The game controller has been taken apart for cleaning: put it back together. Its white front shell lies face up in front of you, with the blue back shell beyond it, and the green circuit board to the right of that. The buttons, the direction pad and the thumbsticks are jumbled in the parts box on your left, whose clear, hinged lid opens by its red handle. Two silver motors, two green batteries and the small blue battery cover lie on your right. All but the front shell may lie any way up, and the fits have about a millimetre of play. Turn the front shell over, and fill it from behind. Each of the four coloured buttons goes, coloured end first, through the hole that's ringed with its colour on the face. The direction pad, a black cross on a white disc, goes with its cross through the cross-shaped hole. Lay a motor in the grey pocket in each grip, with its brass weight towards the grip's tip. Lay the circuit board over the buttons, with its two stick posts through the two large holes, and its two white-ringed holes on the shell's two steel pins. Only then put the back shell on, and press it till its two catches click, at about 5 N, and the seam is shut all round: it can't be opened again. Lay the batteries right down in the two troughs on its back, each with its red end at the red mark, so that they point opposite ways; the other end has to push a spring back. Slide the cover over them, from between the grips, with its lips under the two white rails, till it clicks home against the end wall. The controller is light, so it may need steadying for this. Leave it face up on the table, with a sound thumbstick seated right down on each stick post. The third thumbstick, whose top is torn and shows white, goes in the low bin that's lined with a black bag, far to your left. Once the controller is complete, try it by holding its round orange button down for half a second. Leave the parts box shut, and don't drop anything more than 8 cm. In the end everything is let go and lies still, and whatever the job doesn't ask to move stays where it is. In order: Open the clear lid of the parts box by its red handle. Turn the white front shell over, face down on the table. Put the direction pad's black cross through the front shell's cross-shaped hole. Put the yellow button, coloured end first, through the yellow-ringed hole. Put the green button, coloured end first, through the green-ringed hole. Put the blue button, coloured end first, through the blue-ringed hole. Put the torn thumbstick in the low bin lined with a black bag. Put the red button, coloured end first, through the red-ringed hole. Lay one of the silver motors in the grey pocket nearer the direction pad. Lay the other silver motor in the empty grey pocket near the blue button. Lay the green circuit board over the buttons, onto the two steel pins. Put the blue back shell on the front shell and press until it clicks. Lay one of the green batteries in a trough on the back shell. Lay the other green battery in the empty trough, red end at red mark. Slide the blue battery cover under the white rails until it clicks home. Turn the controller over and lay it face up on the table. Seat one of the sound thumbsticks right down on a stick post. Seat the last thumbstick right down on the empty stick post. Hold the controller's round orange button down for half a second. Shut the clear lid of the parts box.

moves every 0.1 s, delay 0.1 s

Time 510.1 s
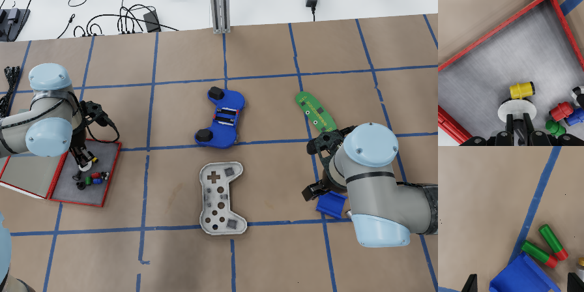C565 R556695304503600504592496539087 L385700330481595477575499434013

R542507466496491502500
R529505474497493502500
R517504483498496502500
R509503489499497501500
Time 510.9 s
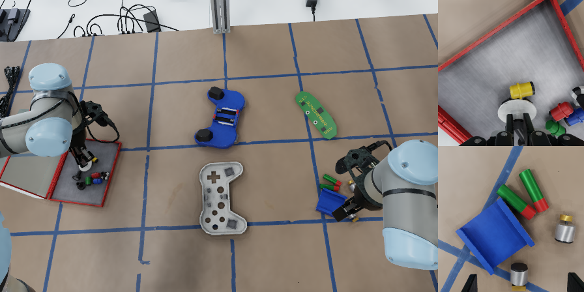C565 R569697294500600500588500548087 L385700330481595477575499434013

hold
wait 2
L499493500
L499487500
L499481500
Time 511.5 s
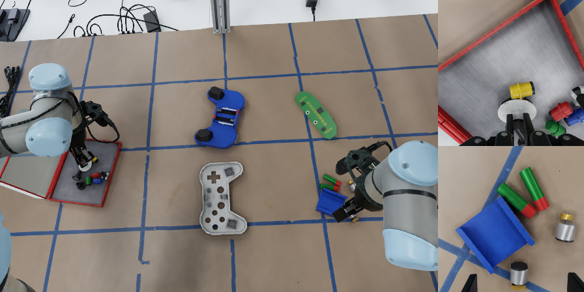C565 R570697294500600500587500549087 L385700330481595476575499434013

L499476501
L499477501
L499482501
L499487502
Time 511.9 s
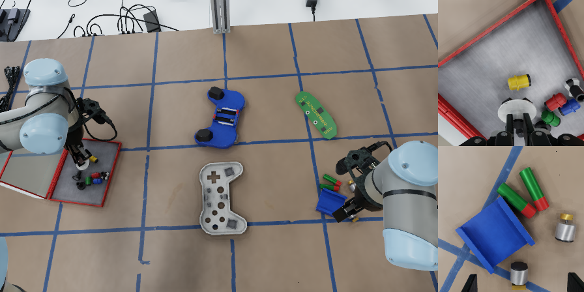C565 R570697294500600500587500549087 L385696329481595476575498434013

L499492502
L499495502
L499496501
L499497501
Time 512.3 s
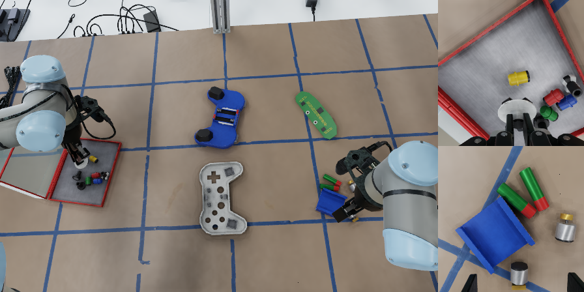C565 R569697294500600500587500548087 L385694330481595476575498434013

L499497501
L499498501
hold
hold
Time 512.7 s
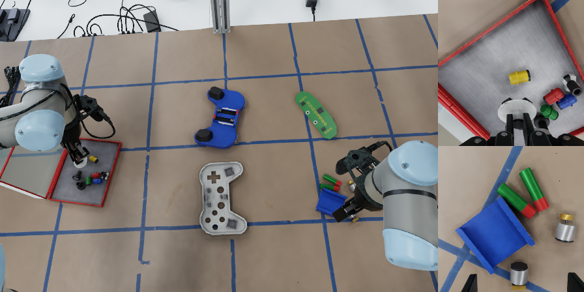C565 R569697294500600500587500548087 L385693330481595476575499434013

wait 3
L511500502
L541498507499501500490
L584495511497501500490
L631492509495501501490
L616493505495501501490
